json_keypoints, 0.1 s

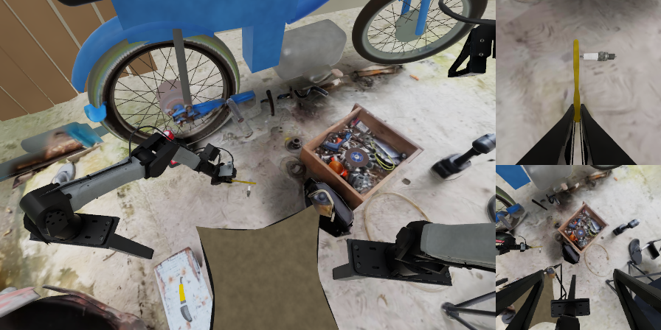R 272 -450 758, 46 -2 -89, -3 -100 1, 98. L 367 92 33, 1 -60 -80, -100 -3 1, 10. Camera -95 -92 1032, 48 9 -87, 10 -99 -4
{"right": {"points": [216.7, -447.5, 864.7, 273.6, -391.0, 757.7, 270.2, -509.1, 758.7]}, "left": {"points": [366.2, 164.1, 128.5, 352.0, 91.4, 32.9, 382.2, 92.2, 32.5]}}

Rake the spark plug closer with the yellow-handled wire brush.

{"right": {"points": [216.7, -447.5, 864.8, 273.5, -390.9, 757.8, 270.2, -509.1, 758.8]}, "left": {"points": [351.8, 162.7, 127.2, 330.9, 91.3, 32.4, 350.7, 88.4, 32.4]}}
